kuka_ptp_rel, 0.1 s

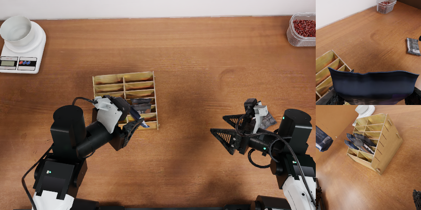R joints -7 51 24 -12 -62 4, 236 -128 190, 47 83 -29, 59 -55 -60, 86. L joints -9 46 40 -23 36 13, 250 106 256, 60 -70 -39, -73 -68 8, 52. Camera 15 35 901, 37 1 -93, -1 -100 -2

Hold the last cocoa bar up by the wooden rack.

R: PTP_REL {A1 -0.66, A2 0.48, A3 1.44, A4 -3.27, A5 2.30, A6 0.56}
R: GRIP(86.6)
L: PTP_REL {A1 -1.34, A2 -0.99, A3 -0.61, A4 0.03, A5 -5.14, A6 -2.07}
L: GRIP(41.7)
